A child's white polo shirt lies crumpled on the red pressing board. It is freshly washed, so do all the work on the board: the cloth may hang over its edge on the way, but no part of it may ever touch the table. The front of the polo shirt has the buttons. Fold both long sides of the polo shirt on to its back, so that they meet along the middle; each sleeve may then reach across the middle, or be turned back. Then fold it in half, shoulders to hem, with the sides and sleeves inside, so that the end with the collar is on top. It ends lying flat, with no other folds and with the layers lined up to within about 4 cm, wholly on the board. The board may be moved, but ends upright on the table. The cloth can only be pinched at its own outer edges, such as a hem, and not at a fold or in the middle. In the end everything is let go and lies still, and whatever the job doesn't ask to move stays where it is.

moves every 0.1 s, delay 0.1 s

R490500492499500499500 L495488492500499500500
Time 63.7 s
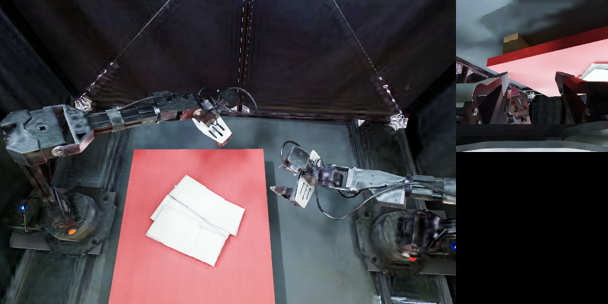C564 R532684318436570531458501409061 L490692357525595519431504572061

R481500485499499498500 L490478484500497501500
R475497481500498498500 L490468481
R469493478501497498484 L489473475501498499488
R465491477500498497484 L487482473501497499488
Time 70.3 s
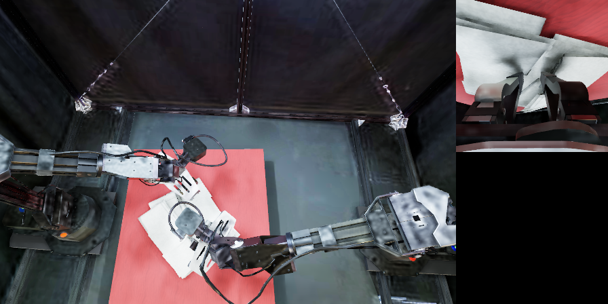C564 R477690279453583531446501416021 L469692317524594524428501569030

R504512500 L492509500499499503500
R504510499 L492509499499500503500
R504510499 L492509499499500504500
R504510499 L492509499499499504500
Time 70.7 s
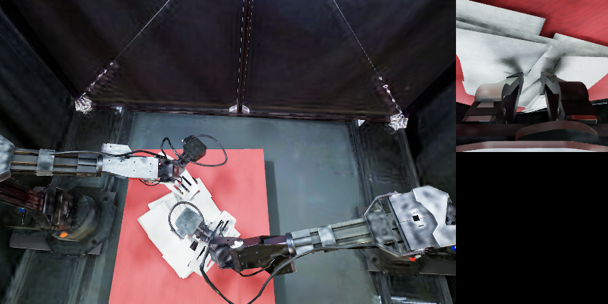C564 R477690279453583531446501416021 L469692317524594524428501569030

R505511500 L492509499499500504500
R504510499 L492509499499500504500
R504509499 L493509499499500503500
R504510500 L493509499499500503500
R504510499 L492509499499500504500
R504510499 L491509499499500504500
R504510500 L492509499499500504500
R504510499 L492509499499500503500
R505511500 L492509499499500504500
R504510499 L492509499499499504500
R504508499 L492507499499500504500
R504505499 L492506499499500504500
R504505499499500498478 L493506499499500503470
R504505499499500498478 L493506499499500503470
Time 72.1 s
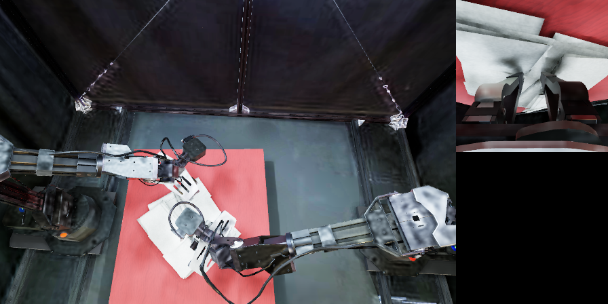C564 R478690279453583531446501416014 L468692317523594524428501569017

R504506499500500498486 L493506499499500503483
R503505501500500498486 L493507499499500504490
R503506499500500498486 L494507499499500503490
R503505499 L494506499499500503490
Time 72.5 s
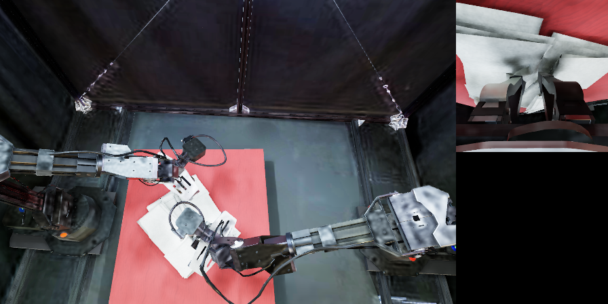C564 R478690279454583531446501416014 L468692317523594524427500569011

R503506500 L494506499499500503490
R503505500 L495506499
R503505500 L495506499
R503505499 L494507500499500503490
R502505499 L494507500
R503505500 L494507500499500503490
R502505499 L495506499
R503506499 L495506499
R503505500 L495506499
R503505500 L495506499
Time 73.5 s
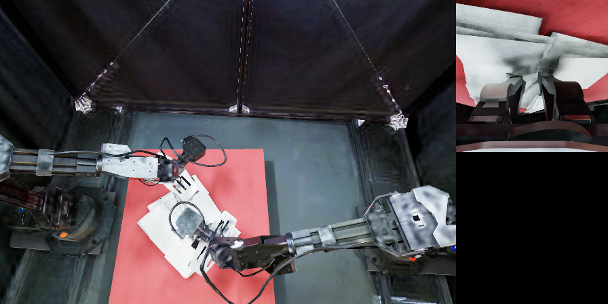C564 R478690279454583531446501416014 L468692317523594524428500569011

R503505499 L495506500
R503505499 L494507500
R502505499 L495506499
R502505500 L495506499
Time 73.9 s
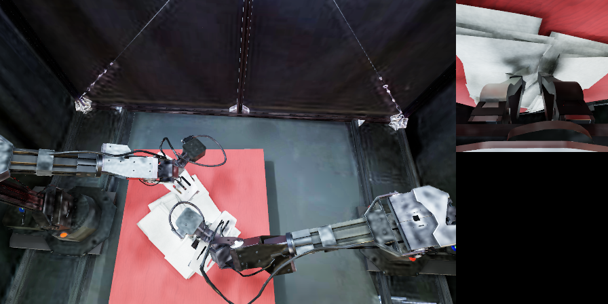C564 R478690279454583531446501416014 L468692317523594523428500569011

R503505500 L496505500
R503505499 L496505500
R503505499 L496505500
R502505499 L495506499
R503506499 L495506500
R508500500500505498490 L507500502499505502490
R513493501500510498490 L520493505499511502490
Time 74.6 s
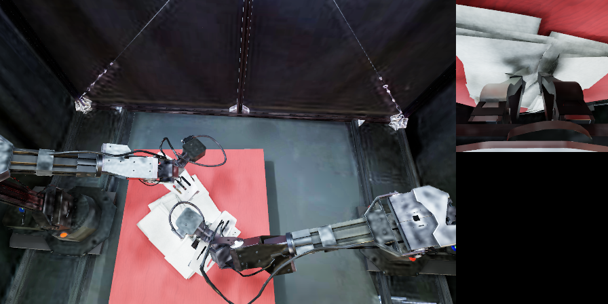C564 R478690280455583532444501417014 L468692317523595523429500571011

R517495502500515498490 L531494508499514502490
R517494502500516500490 L538496510500516500490
R513495502500512501490 L533496509500512499490
R513495504501512500490 L534497509500512499490
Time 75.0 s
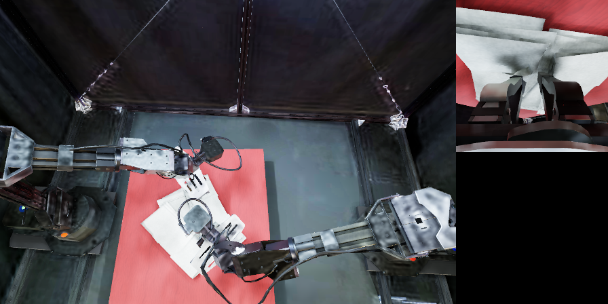C564 R484690280462584538430501428014 L479692318523596518444498583011

R515494506501514500490 L538496509499513499490
R513494506501513501490 L533496508499512499490
R512494507501513501490 L533497509500512499490
R512494508501513501490 L532497509500512498490
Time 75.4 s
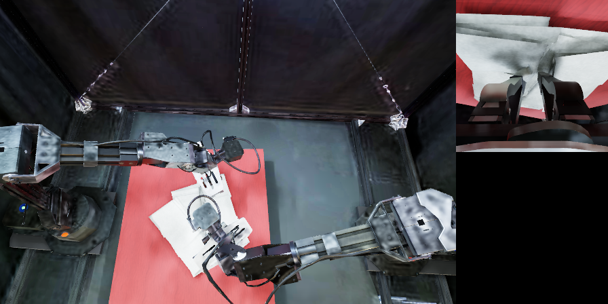C564 R488690282469584544419502441014 L491692320526596513459499591011

R512494509501513500490 L530497509500512499490
R508494506500508500490 L519497506499507499490
R506494505500507501490 L516496505499505499490
R504493505500507501490 L514497505500505499490
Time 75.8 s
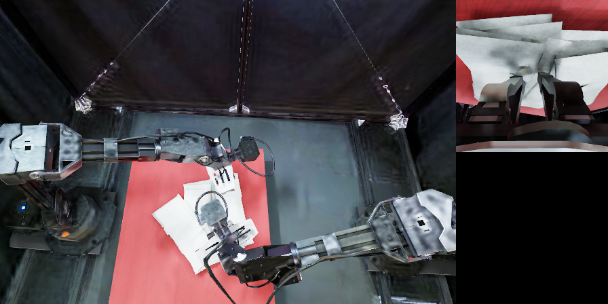C564 R492690284476584548412502452014 L500692322528596509471499596011

R504494505500507501490 L514497505500506499490
R503494505500506501490 L512497506500505499490
R502494506500505502490 L511496506500504499490
R501494505500504502490 L510495505500504499490
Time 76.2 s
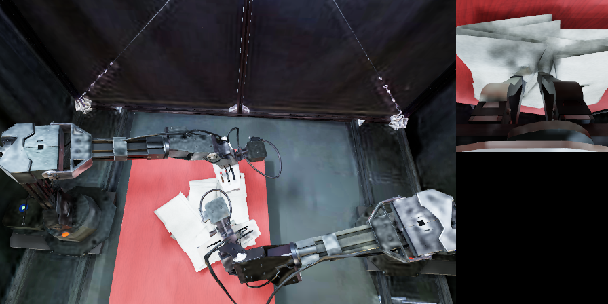C564 R494690285479584550410502457014 L503692322528596507476499597011

R501494506500505501490 L509496505500503499490
R502494507501505501490 L509496505500503499490
R501494506501504501490 L507496505
R499494505500503501490 L504496504
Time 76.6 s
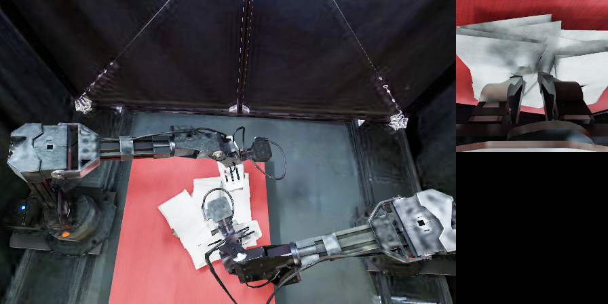C564 R495690285481584551408503461014 L506692323528596506481500598011

R498494504 L502496504
R497494503 L501496503
R497495505 L501496504
R497495504 L501496503
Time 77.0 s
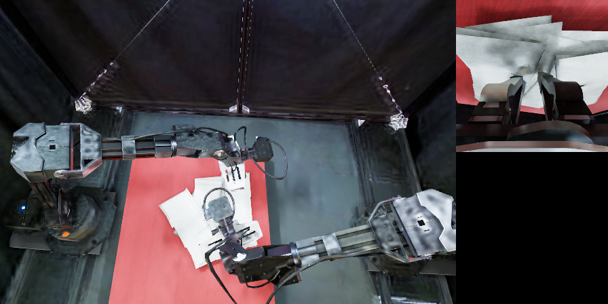C564 R495690285482584551408503462014 L507692323528596506481500598011

R498496504 L501496502
R498496503 L502496500
R499497502 L502496501
R499498502 L501497500
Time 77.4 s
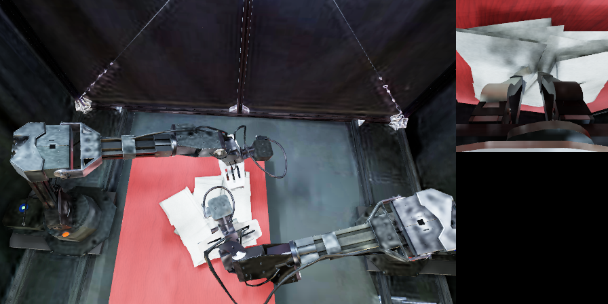C564 R495689286481584551407502463014 L506692324528596506481500598011

R499498501 L502497500
L501498500
L501497500
hold
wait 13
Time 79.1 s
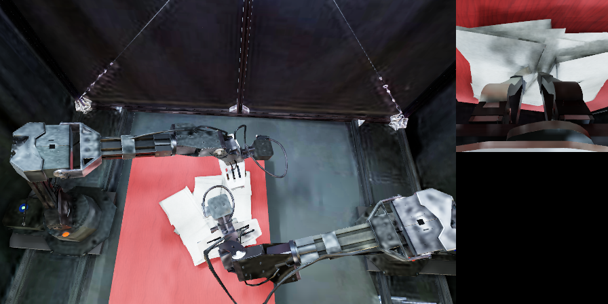C564 R495689286481584551407502463013 L507691324529595506481500598011

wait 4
R498490499500500500507
R494479498
R490471498500500502500
R488470496499500504500
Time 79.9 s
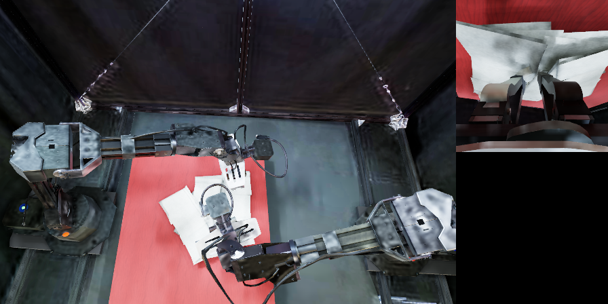C564 R493683286481584551407501463014 L507691324529595506481500598011

R485470496498499505500
R483470496497499506500
R488479496498499504500
R492490492499498503500
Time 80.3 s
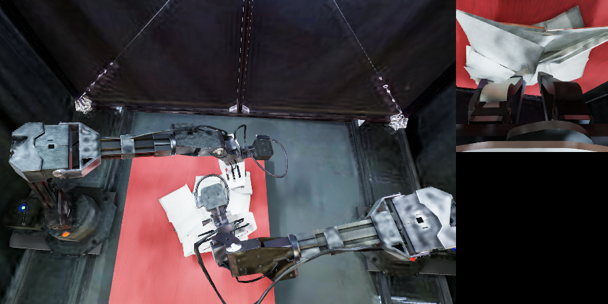C564 R489674288478583551406496466014 L507691323529595506481500598011

R496497489499497501500 L500501502
R497499488499497501500 L499501502
R497499488499497501500 L500501502
R497499489499497501500 L500501502
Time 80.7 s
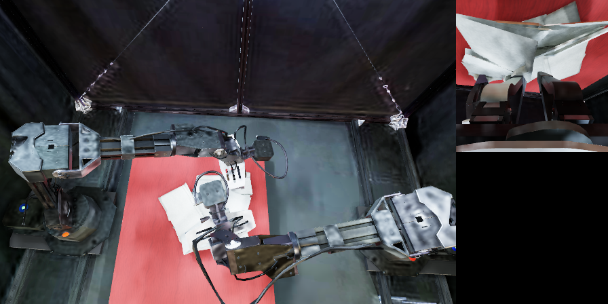C564 R488673288477584550406495465013 L507691323529595506481500598011

R497499490 L499502502
R498499491
R500500497
R501501503 L500502498
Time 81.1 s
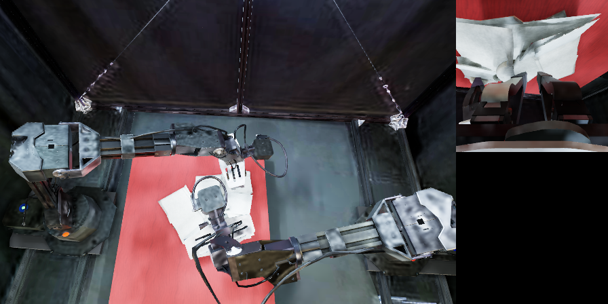C564 R488673285475584549407494463012 L507691324529595506481499598011

R500501503 L500502499
R500501503 L500502498
R500501503
R500500503
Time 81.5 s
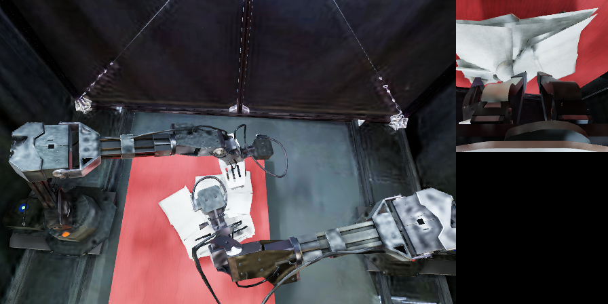C564 R488673285475584549407494463012 L507691324529595506481500598011

R500501502
R500501502
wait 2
R496497501500500501500
R491493500499500502500
R488490500498500503500
R487489498498500504500
R491491494499499503500
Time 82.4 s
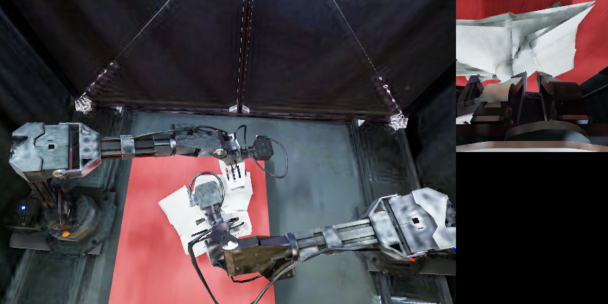C564 R485671287474584548407492464012 L507691323529595506481500598011

R495494492 L499500503
R497496490 L499501503
R497496490 L499500503
R497496490 L499501503
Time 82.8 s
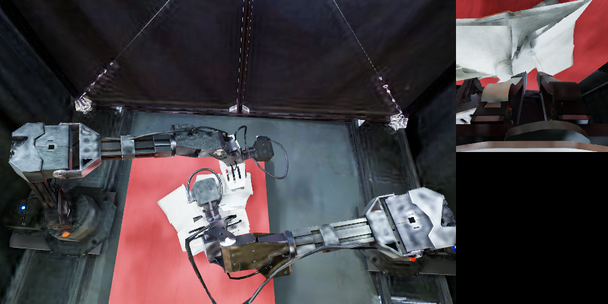C564 R484671288474584548407491465012 L507691323529595506481500598011

R497496491 L499501503
R498498491 L499500503
R499498492 L499500504
R499498492 L499501504
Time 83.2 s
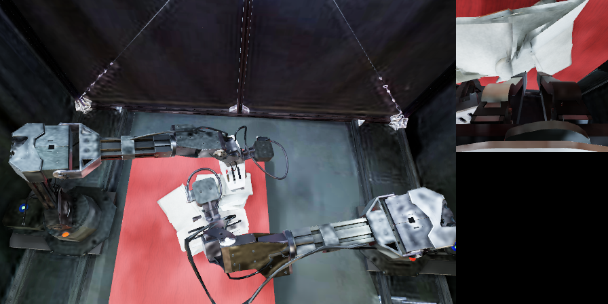C564 R484670287473583548407491465012 L507691322529595505481500598011

R499499493 L499500505
R499499495 L499501505
R499498496 L499501506
R499498495 L499501506
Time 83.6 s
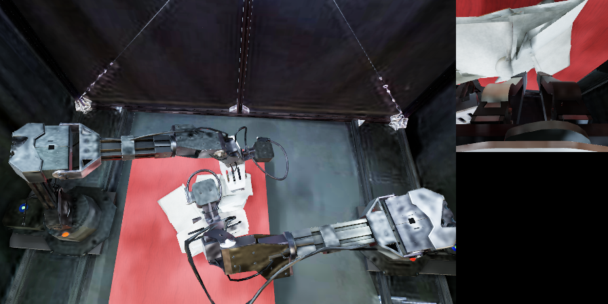C564 R483670287473583548407491464012 L507691322529596505482500598011

R499499496 L499500506
R499499496 L499500506
R499499496 L499501506
R499499496 L499501506
R499499496 L499499506
R499499496 L499499506
R500499497 L499499507
R500499497 L498501506
R500499497 L499501506
R500499496 L499500506
R500499497 L499499506
R500499497 L499500506
R500499497 L500499506
R500499497 L499500506
R500499497 L499499506
R500499497 L499499506
R500499497 L499500506
R500499497 L499500506
R500499497 L499499506
R500499497 L499499506
R510509499500500499500 L499499506
R521520500501500497500 L500499506
R523520502502500496500 L499500506
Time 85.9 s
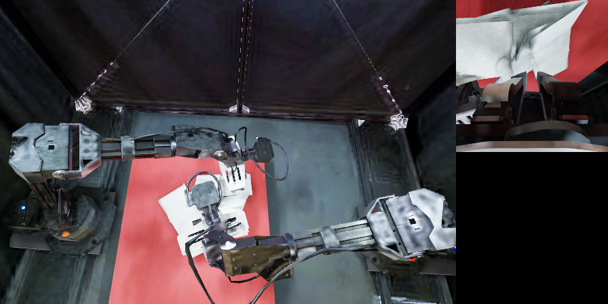C564 R485673284472584547408491462012 L507691322529596505482500598011

R525521510503502495500 L499499505
R527526517503504494500
R525528518503504494500 L501498500
R521529520503505494500 L501500497
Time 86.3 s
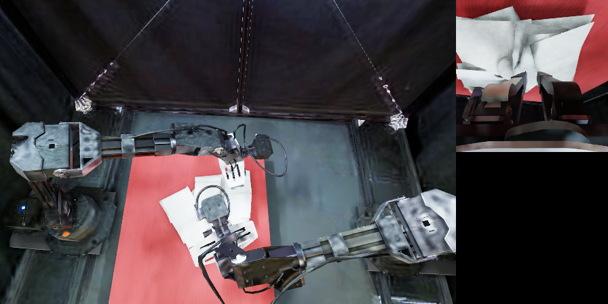C564 R491682281474584548409496459012 L507691325529595506480499598011

R517527521503505495500 L501499495
R515527523503506495500 L501500496
R513521523503505495514 L501500496
R512516522502505495514 L501500497
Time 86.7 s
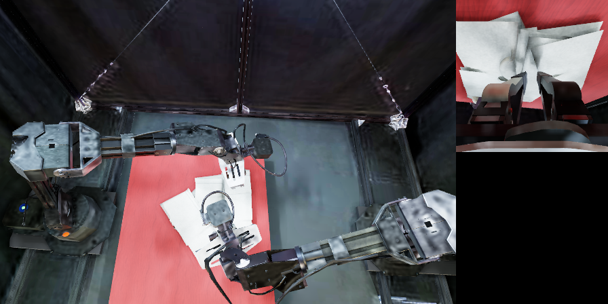C564 R493686281475584549409497458016 L507691325529595506480499598011

R511513522502506495509 L501500497
R510512522502506495500 L501500497
R510512522502506496500 L500500498
R510511522502506496500 L501500498
